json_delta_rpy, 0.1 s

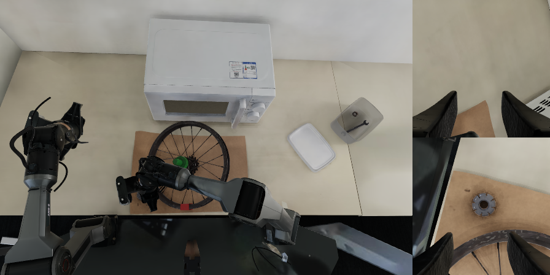R 120 157 115, -11 23 -97, 96 29 -4, 52. L 284 350 255, 44 14 -89, 86 -34 37, 41. Camera 17 2 984, 32 -6 -95, -1 -100 6

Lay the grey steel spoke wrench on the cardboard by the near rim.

{"left": {"grip": 0.43}}
